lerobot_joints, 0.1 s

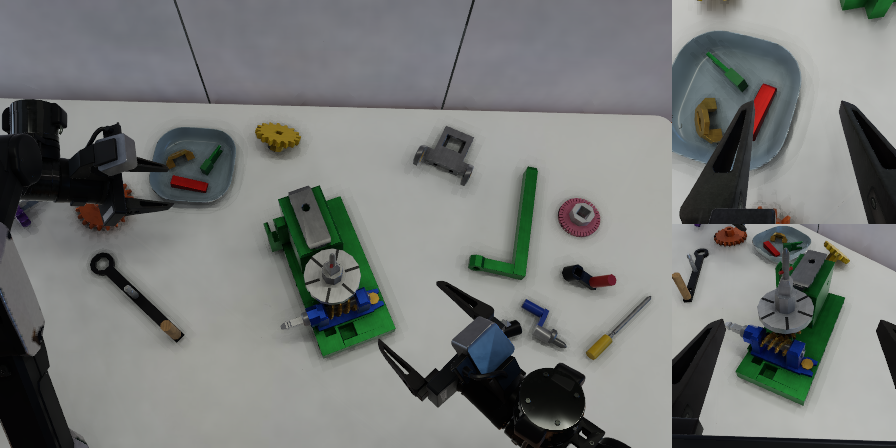R joints 50 71 -33 -27 -5 1, 235 -84 208, 69 68 -24, 71 -71 0, 96. L joints 7 130 -117 62 -51 79, 447 269 92, 24 -77 -59, -97 -25 -6, 55. Camera 71 4 894, 38 1 -93, 3 -100 0
{"right_j1.pos": 49.9, "right_j2.pos": 71.0, "right_j3.pos": -33.0, "right_j4.pos": -26.6, "right_j5.pos": -4.7, "right_j6.pos": 0.5, "right_grip.pos": 99, "left_j1.pos": 7.3, "left_j2.pos": 129.8, "left_j3.pos": -117.5, "left_j4.pos": 61.9, "left_j5.pos": -51.1, "left_j6.pos": 79.2, "left_grip.pos": 56}

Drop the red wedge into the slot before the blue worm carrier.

{"right_j1.pos": 49.9, "right_j2.pos": 71.0, "right_j3.pos": -33.0, "right_j4.pos": -26.6, "right_j5.pos": -4.7, "right_j6.pos": 0.5, "right_grip.pos": 100, "left_j1.pos": 9.1, "left_j2.pos": 134.7, "left_j3.pos": -125.7, "left_j4.pos": 66.8, "left_j5.pos": -51.4, "left_j6.pos": 81.1, "left_grip.pos": 57}
